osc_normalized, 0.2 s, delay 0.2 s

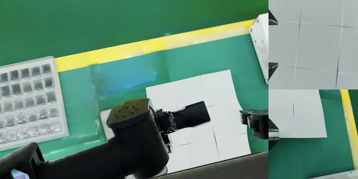R 236 -270 76, 37 20 -91, -3 -97 -23, 9. L 246 -66 17, 1 -25 -97, -100 -6 0, 70. Camera 152 29 907, 24 -5 -97, -21 -98 0

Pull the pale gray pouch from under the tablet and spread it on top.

[0.010, -0.029, 0.165, -0.021, -0.002, 0.016, 1.00, -0.004, -0.004, 0.011, 0.000, 0.000, 0.000, -0.31]
